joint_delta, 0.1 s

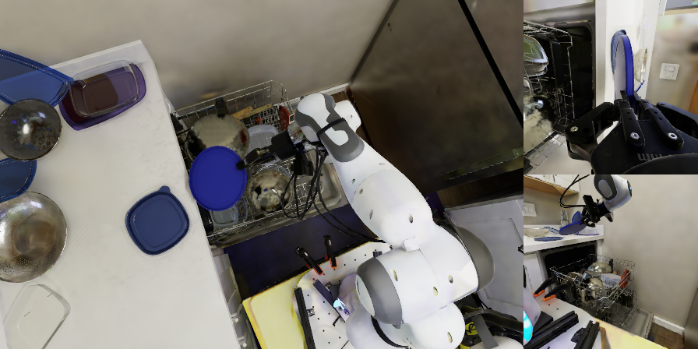R joints 9 7 -14 -132 75 105 -48, 503 183 124, 6 91 -41, 1 41 91, 12. Camera 276 224 1160, 17 -8 -98, -41 -91 0

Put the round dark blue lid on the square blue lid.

R505496518470555498484488
